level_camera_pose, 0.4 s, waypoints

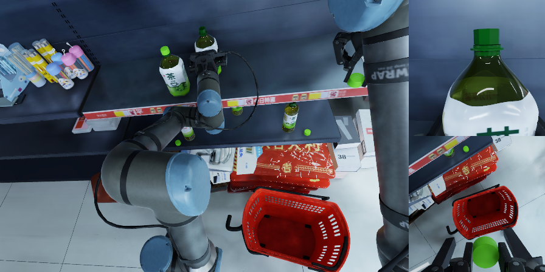R 255 397 357, -1 100 -1, 84 0 -54, 31. L -102 563 749, -3 8 100, 100 0 3, 87. Camera 674, -17 83 53, 98 19 0
R564599339499600499584500446031 L475641437497508600600500503087

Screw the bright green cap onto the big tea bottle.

R564599339499600499584500446000 L475641439497509600600500503088
